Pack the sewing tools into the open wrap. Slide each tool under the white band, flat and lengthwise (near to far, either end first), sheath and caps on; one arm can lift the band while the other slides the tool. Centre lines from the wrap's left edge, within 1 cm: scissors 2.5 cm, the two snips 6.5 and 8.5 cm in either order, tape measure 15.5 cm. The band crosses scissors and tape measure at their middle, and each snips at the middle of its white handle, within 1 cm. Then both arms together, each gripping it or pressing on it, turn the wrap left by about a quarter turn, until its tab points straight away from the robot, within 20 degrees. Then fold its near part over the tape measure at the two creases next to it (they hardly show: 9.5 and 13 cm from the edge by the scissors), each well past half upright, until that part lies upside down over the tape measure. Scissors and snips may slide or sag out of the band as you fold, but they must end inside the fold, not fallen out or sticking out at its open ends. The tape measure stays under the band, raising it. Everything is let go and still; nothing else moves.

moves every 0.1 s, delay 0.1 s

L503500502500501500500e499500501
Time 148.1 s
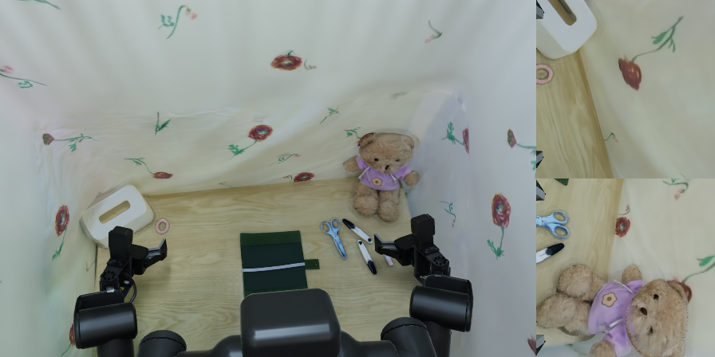C567 R581792340471561574594504533107e585779224 L418789334515558580598502480107e423778215

L512499508502504499500e497501505
L525498516504509498500e494501510
L537497522505513497500e491502516
L549496526506517497500e488502522
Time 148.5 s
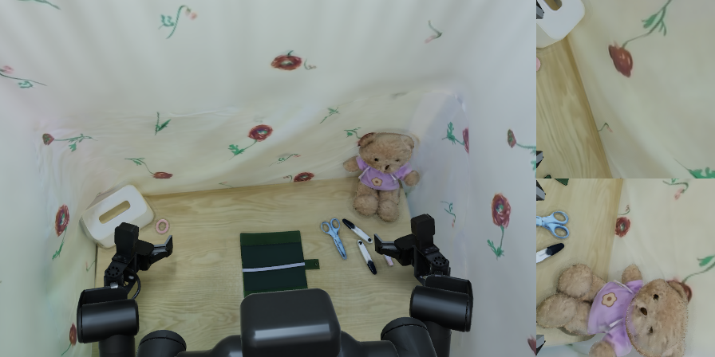C567 R581792340471561574594504533107e585779224 L424789338523555580596502472107e421778218

L560496526507520496500e487501525
L568498523506523496500e485500528
L572501517506525496500e484498531
L574503511506526497500e483496531
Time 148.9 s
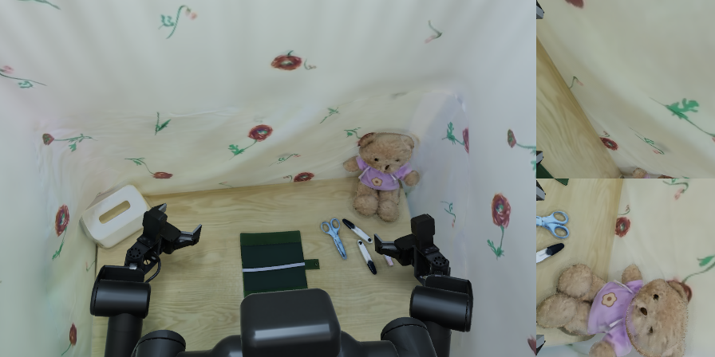C567 R581792340471561574594504533107e585779224 L452787350552544573581501442107e415777228

L573509502505526497500e482494531
L569514493504526498500e481491531
L561521484503526499500e481489530
L551527477502525500500e481487528
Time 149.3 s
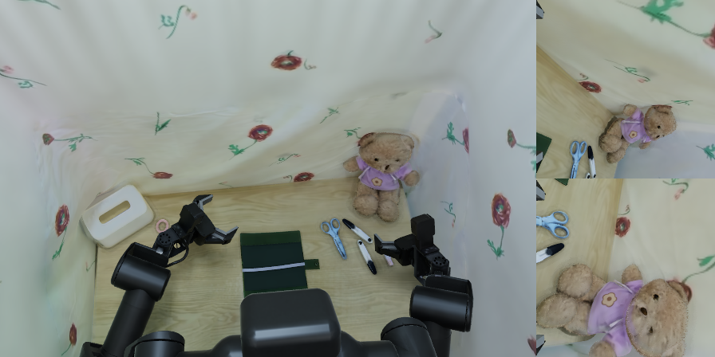C567 R581792340471561574594504533107e585779224 L479792349577537552555504417107e407774240

L538532472500522501500e481485526
L526536469499520503500e482483524
L513539467498519503500e483482521
L502539467497517503500e484482519
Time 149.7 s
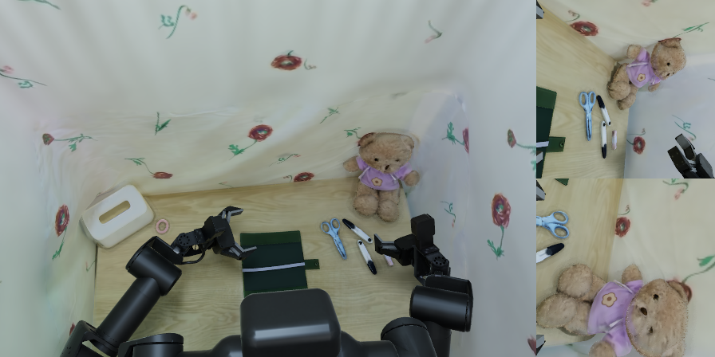C567 R581792340471561574594504533107e585779224 L491803339587538531531505405107e400769248

L491539469497514504500e484481515
L484535472497511505500e486482512
L480531474497509505500e487483509
L479525478498507504500e489485507
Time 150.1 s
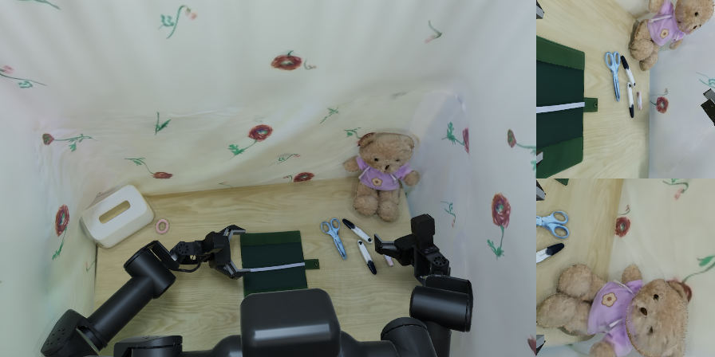C567 R581792340471561574594504533107e585779224 L487818325589544511511502401107e394761254

L480521482498506503500e492488505
L484515487498504502500e494492504
L490509493e497495502
L495503498e498497501
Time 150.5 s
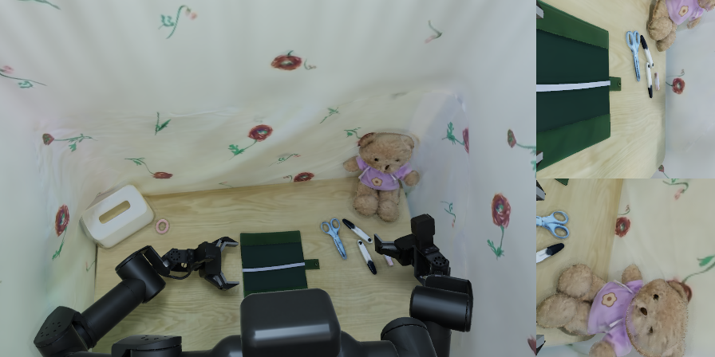C567 R581792340471561574594504533107e585779224 L481825319588547505505500400107e391758255

hold
hold
hold
hold
R493511498503500501490 L499502500500500500485
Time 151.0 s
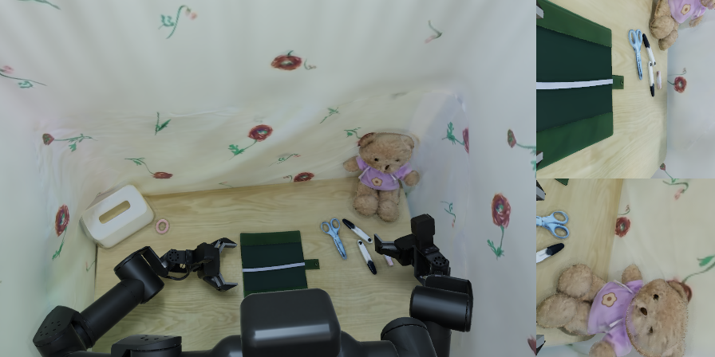C567 R581792340471561574594504533107e583779222 L481825319588547505505500400107e391757256

R486522495505500501490 L499504500500500500485
R478541489506500502475 L499506500500500500469
R473548487509500503481e480480456 L499507499500501500478
R469557483508500504469e489478461 L499508498500501500467
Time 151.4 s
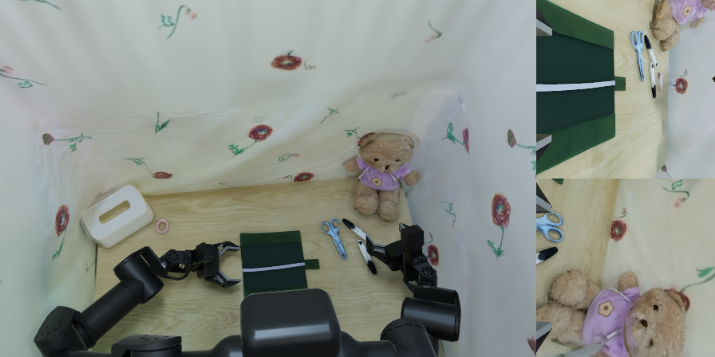C567 R575800339470551580594501534088e576777214 L480826320588547505506500400081e391758256

R469559482508499503478 L499507499500500500478
R469555484508499503470 L499507499500500500471
R471552485508500503480e500498498 L499506498500500500482
R477541489506500502480e512500503 L500506498500500500478
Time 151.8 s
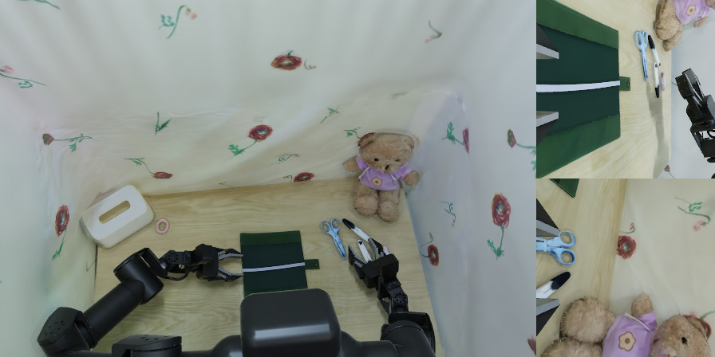C567 R563820334468537587594500534054e572772204 L479829320588547505506500400046e392759256

R482533490503499501489 L500505498500501500487
R490515496502500501493 L500503499500501500492
R497506499e505501502
Re507500501
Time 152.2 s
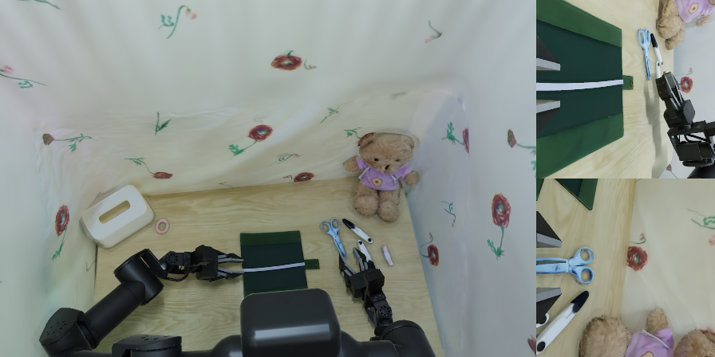C567 R558830331468533589594500534038e574772206 L479830319588547505505500400029e393760256

hold
hold
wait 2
R497511504 L503510500500499500500
R495522508500499500500 L506520500
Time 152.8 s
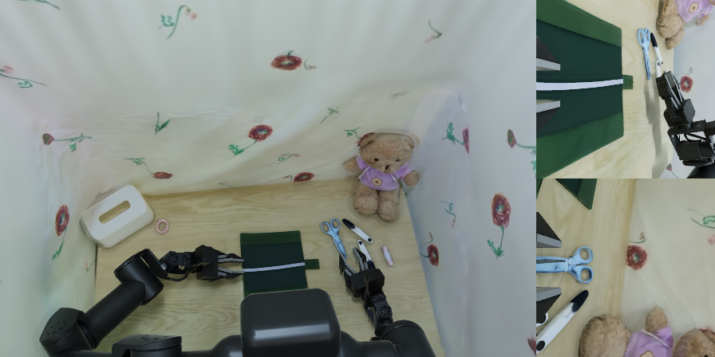C567 R558831331468532589594500534038e576773207 L479831320588547505505501400029e394761256

R495522508e518508518 L507521499
R497516507e524505516 L505516499
R498509503500498499463 L502508500499499500471
R498504501500499500463 L501503499499499500471
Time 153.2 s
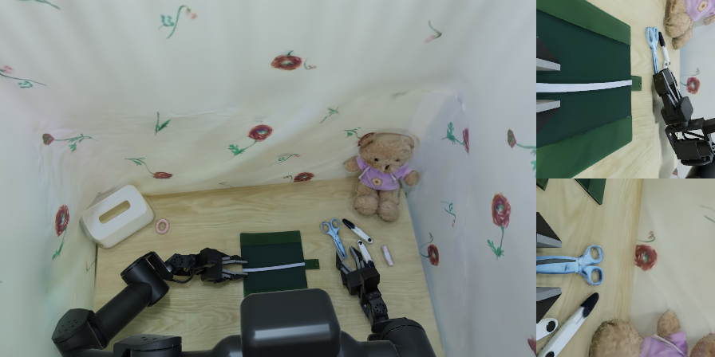C567 R557838334467532589594500535032e580775212 L481837320588547505506500400024e397764257

R500501500500500500475 L500501499500500501483
R500501499499500500484e512498502 L499501499500500501492
R500501499499500500484e512498502 L499501499500500500492
R499501499500499500484 L499501500499499500492
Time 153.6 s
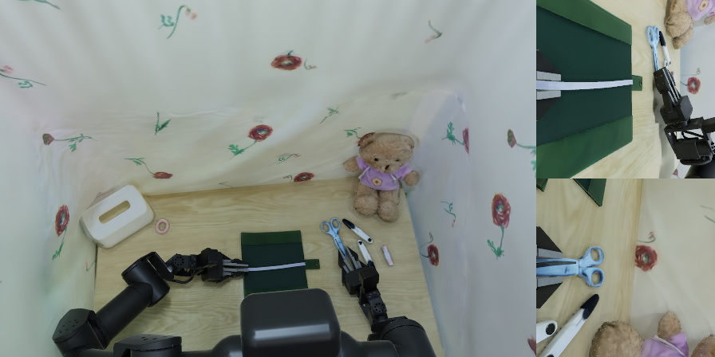C567 R556838334467532589594500535017e582775213 L482837320588547505506501400010e397765257

hold
hold
hold
hold
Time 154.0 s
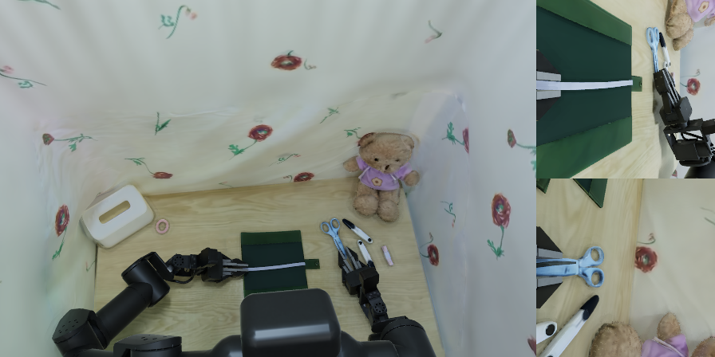C567 R556838334466532589593500536017e583775213 L482837320588547506506500400010e397765257

hold
hold
hold
R499490499
R498479499 L500499500
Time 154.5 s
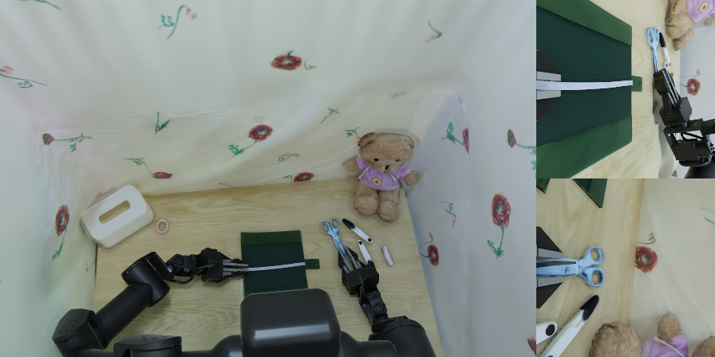C567 R556838333466533588593500536017e584774212 L482837320588547506506500400010e397765257

R483476492501499500490e513488488 L499498505500499500492
R469481485501498500490e511488488 L500498510500498500492
R454491478500496500490 L500498520501495500492
R450495477500496501490 L500498526501494500492
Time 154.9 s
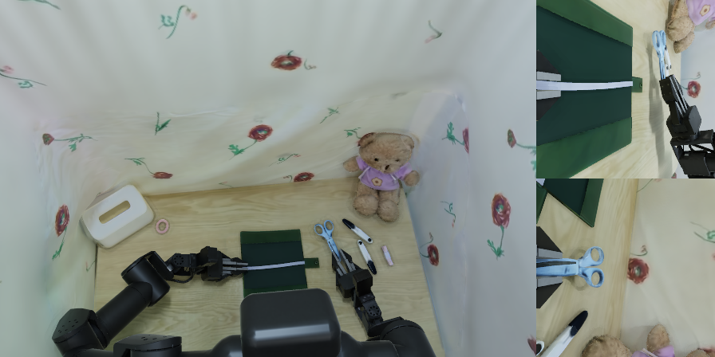C567 R546831328465533588593499538017e586771209 L481837322588547508509499400010e398765258

R449497477500497501490 L500498528501493500492
R450496477501497501490e498498496 L500498529501493500492
R450496477501497502490e501499499 L500498523501495500492
R449497477501496501490 L500498519501496500492
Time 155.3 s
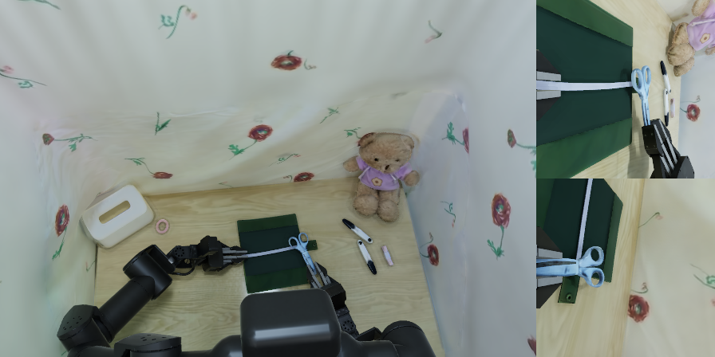C567 R527831318461533586591499541017e582770205 L481837332587547515518500402010e400766260

R449498478500497501490 L500499511
R451498479500497501490 L501499506
R455504483e494508508 L500495503
R459510488e496512515 L500492503
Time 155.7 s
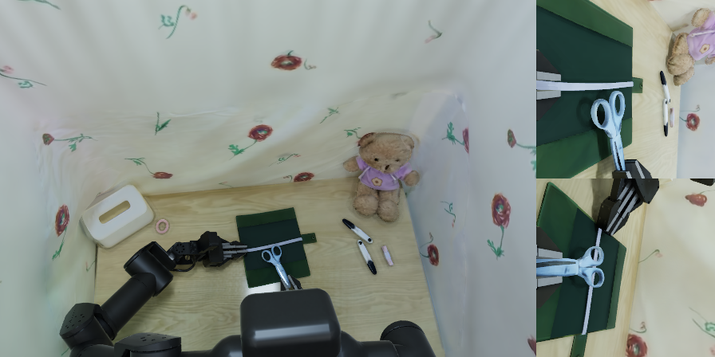C567 R508832308459533585590500544017e578771205 L481837334586548517520500402010e400766260

R466512495 L501488503
R471512498 L502484503
R485507501e497508512 L502487503
R495501502e504505509 L502492504
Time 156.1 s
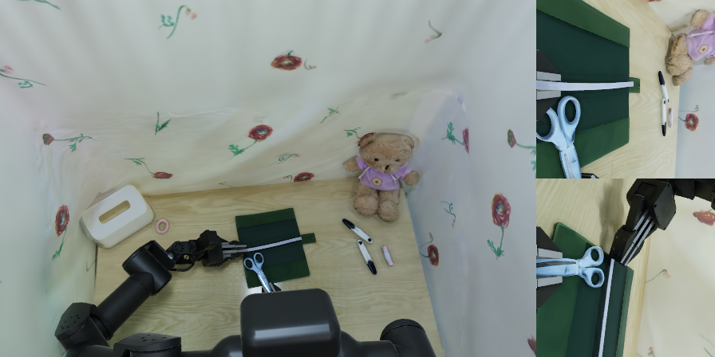C567 R497837306458533584589500545017e575775209 L480835334586548517520499402010e399765260

R500499502 L502495503
R500499501 L502495503
L502495503
R501499501 L502495503
R501499501 L502496503
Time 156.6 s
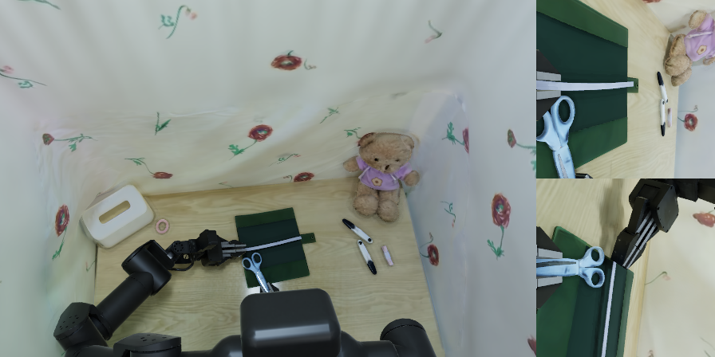C567 R497837306457533584589500545017e576776211 L480834334586548517520500402010e398765260

L502497502
L501498501
hold
hold
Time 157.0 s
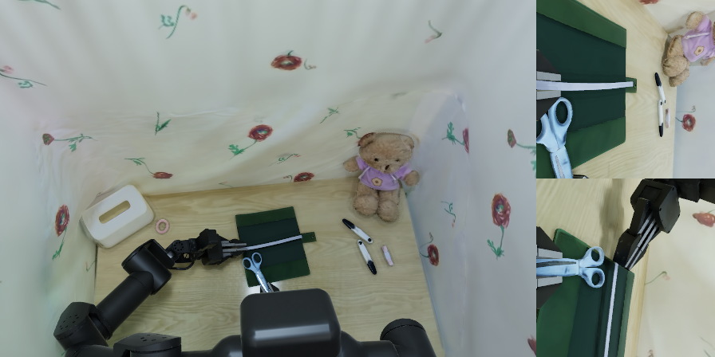C567 R497837306457533584589500545017e574776212 L480833335586547518520500402010e398765260

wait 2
R494499508500503500490
R489499516500507500490
R485499524500509500490e483513520
R484501527500509500490e485515527
R483499530501507500490
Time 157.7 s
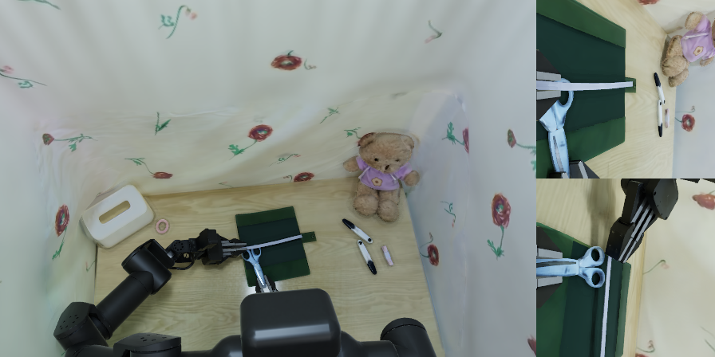C567 R493837315468533589594500534017e568779216 L480833335586547518520500402010e398765260

R482499529500507501490
R487500524500507500490 L500504500
R490500520500506500490e494509526 L500508500
R495501510e504507520 L500507499
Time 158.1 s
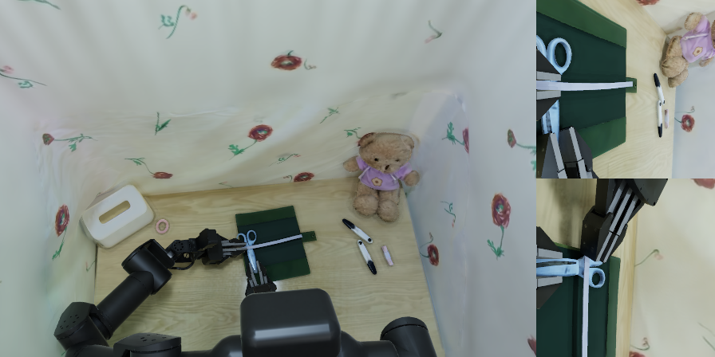C567 R488837324478533592597501523017e561783224 L481834335586547518520501402010e399765260

R495499504 L500504498
R497501499 L500502498
L500502499
L500502499
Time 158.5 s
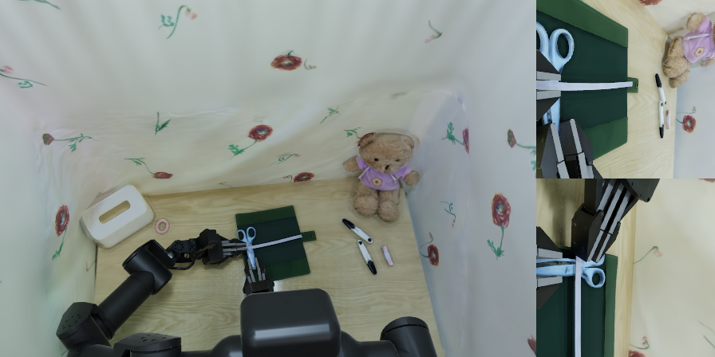C567 R487837325478532592597500524017e562784228 L481834335586547518520501402010e399765260

L500502499
hold
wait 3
R500500500500499500514 L500501500
R500500500500499500508 L500503500
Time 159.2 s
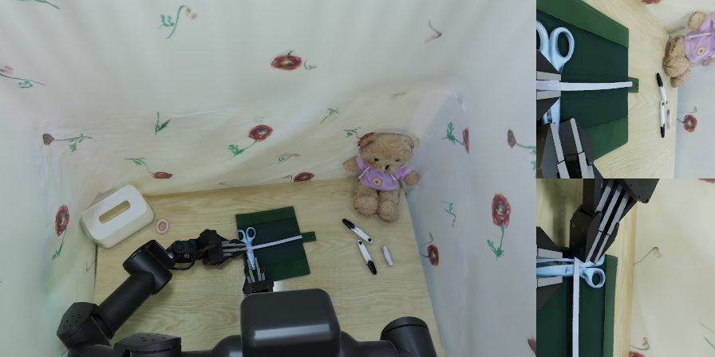C567 R487837325477533592597500524017e562784228 L481835335586547518520500402010e399766261

R504489492500500500506 L500502500
R507477484e529498497
R528481488500497500500e550496499
R546487499500492500500
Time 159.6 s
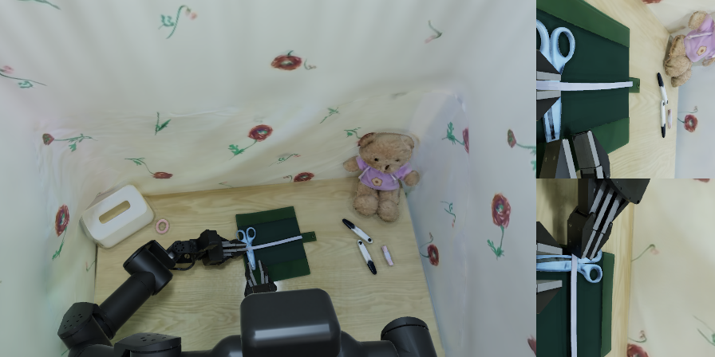C567 R491832321476533591597500526025e572782227 L481836335586547518520500402010e400766261

R561495508499493499500
R563498511499493499500
R564499513499493498500
R565499513499493498500
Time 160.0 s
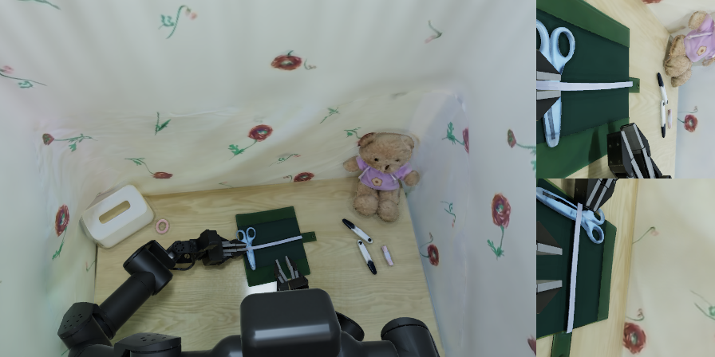C567 R512831325468535588594500535025e592778228 L481836335586547518520500402010e400766261

R564499512499493499500e542475500
R565499512500493499500e537474500
R565500512499494499500
R566502512499494498500
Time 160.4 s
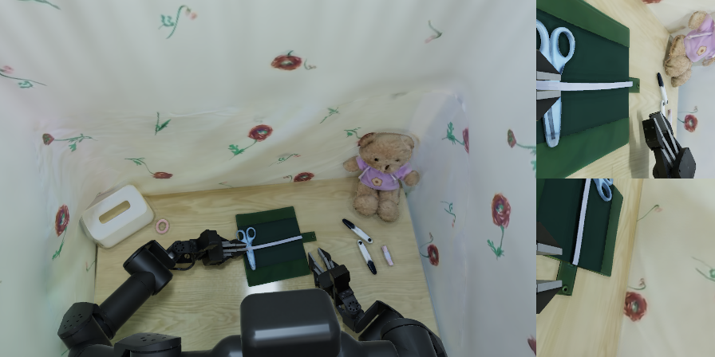C567 R537831331459537583590501544025e609768230 L481836335586547518520500402010e400766261

R565501512499493498500
R566502512499493498500
R563501512499494498500e517482507
R560502511499494498500e512487505
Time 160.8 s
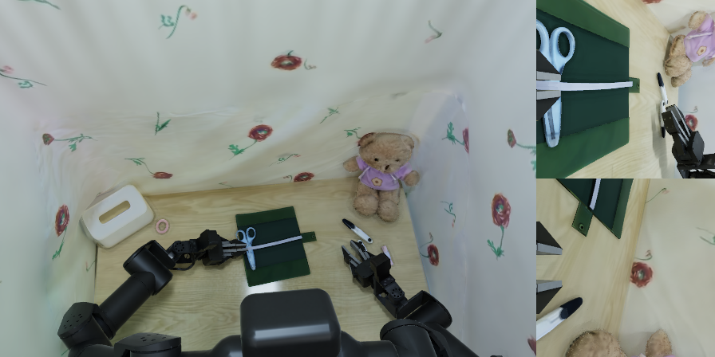C567 R564831337450539577584501554025e621758235 L481836335586547518520500402010e400766261

R547501508499496498500
R538501507499497498500
R517499504
R508499503
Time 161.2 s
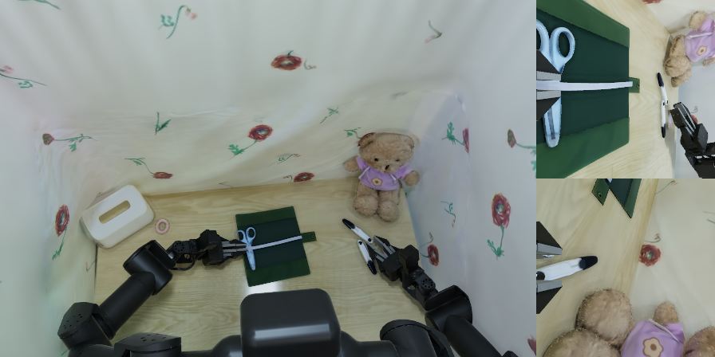C567 R578832340447541574581500558025e623755237 L481836335586547518520500402010e400766261

hold
hold
R497507506
R494515512
R494515511
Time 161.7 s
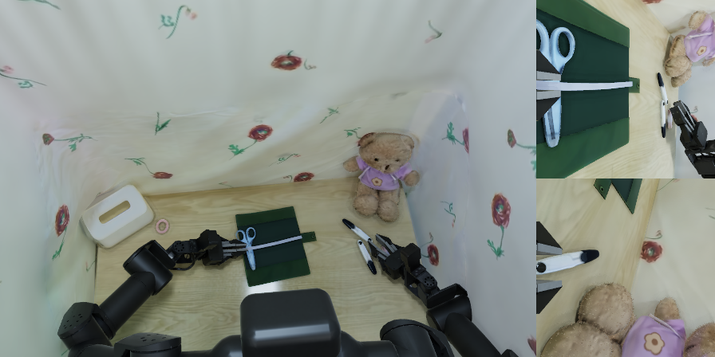C567 R578835342447541574581500559025e622757238 L481836335586547518520500402010e400766261

R497511508
R499506504500507500495
R499503501500514500495
R497500498500517500494
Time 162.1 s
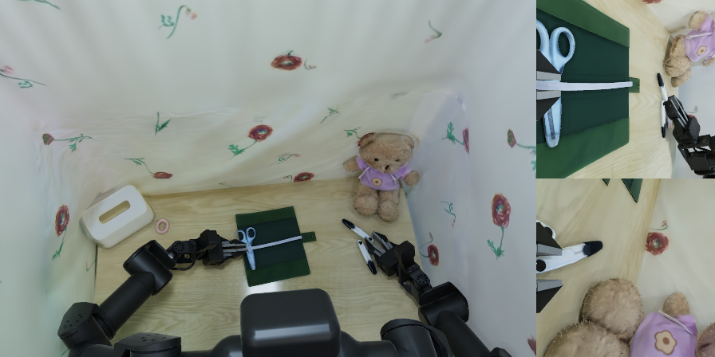C567 R578838345455541579587499550021e618762238 L481836335586547518520500402010e400766261

R498500498500517501500
R497500498500509501500
R498500498
hold
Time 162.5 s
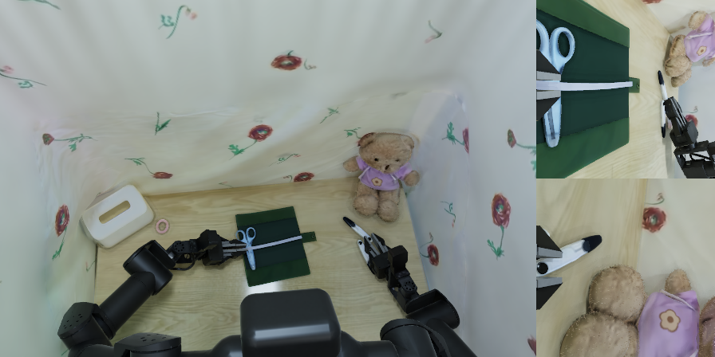C567 R577838345467540585593500536019e616763234 L481836335586547518520500402010e400766261

hold
R500500499500494500500
R500500499500488500500
R502500501500484499500
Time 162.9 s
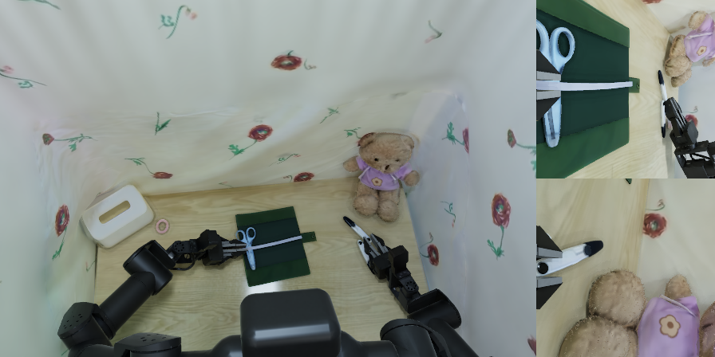C567 R577838344459540582590501544018e617762236 L481836335586547518520500402010e400766261

R502500501500481499500
R502500501500484499500
R503500502500489499500
R501500501500494500483
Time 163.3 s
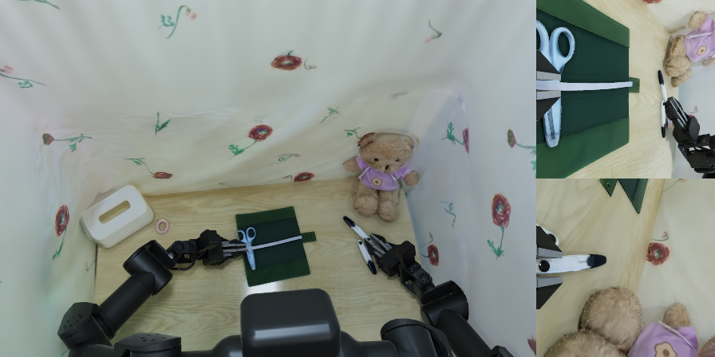C567 R577838344444541572579500562018e619761240 L481836335586547518520500402010e400766261

R501500501501498500483
R500500500501500500486
R499500500500500500486
R500500500500500500486
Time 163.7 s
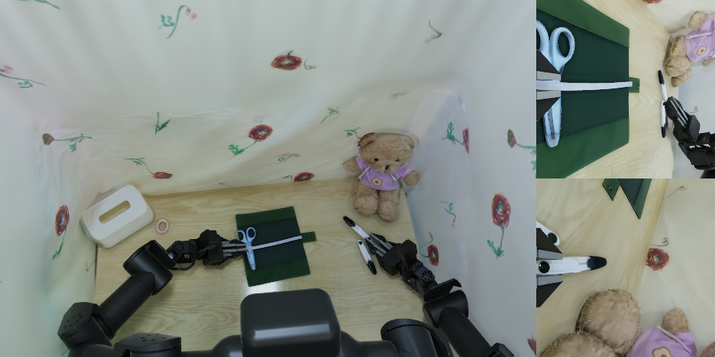C567 R577838344441540570577500564015e619761242 L481836335586547518520500402010e400766261

hold
R492489495
R484478490
R466479481500504500490
R452487475499508500490
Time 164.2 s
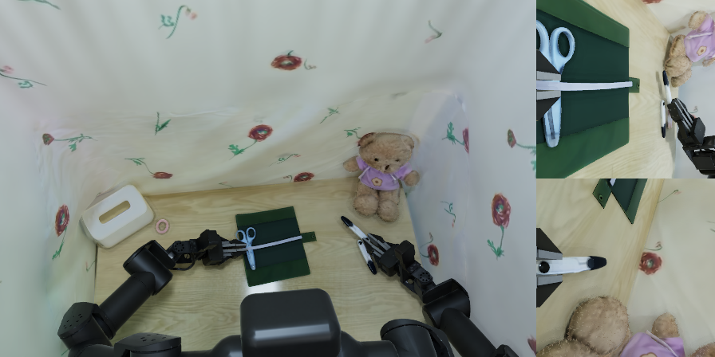C567 R573833342443540572578499562015e621758239 L481836335586547518520500402010e400766261

R440495468499509502490
R438498468500511502490e476516469
R438500468499512502490e468522467
R439498470499512502490
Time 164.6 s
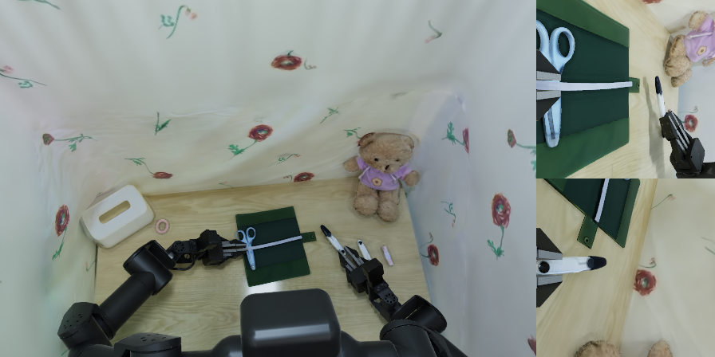C567 R549831329457541581588498548015e615761228 L481836335586547518520500402010e400766261

R439498471500512502490
R438499471500512502490
R438500470499512502490
R439499471499512502490
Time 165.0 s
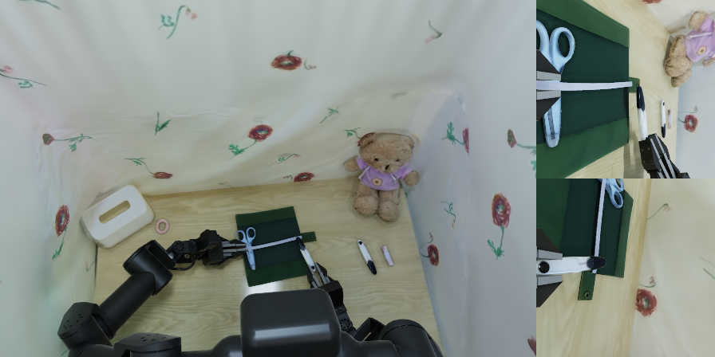C567 R526831317472540587595498531015e598769217 L481836335586547518520500402010e400766261

R442505474499509502490e443514481
R445511478499507501490e446513489
R457517486498505500490 L500495500
R463519494 L500490500
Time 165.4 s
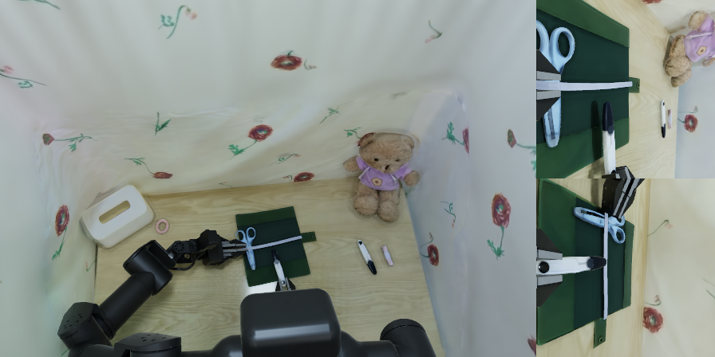C567 R505834307481541589598500521015e580775212 L481835335586547517520500402010e399766261

R481512500 L500492500
R493504500e499505508 L500496501
Re505503506
hold
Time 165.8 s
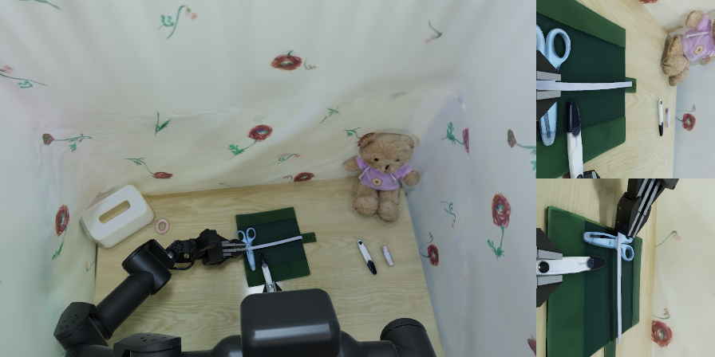C567 R500837307482541589598500520015e574777213 L481833334586547517520500402010e398765260

hold
hold
hold
R498501510500505500490
R496501521500510500490
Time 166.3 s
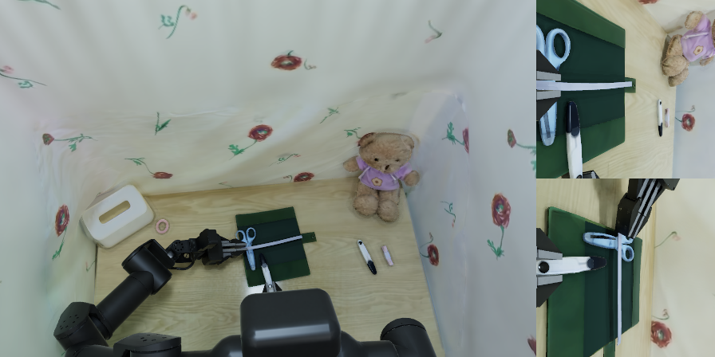C567 R500837308483541589598500519015e574778215 L481833335586547518520500402010e398765260

R494499531501508501490e485513525
R494500535501504500490e495514532
R494499538
R493499537
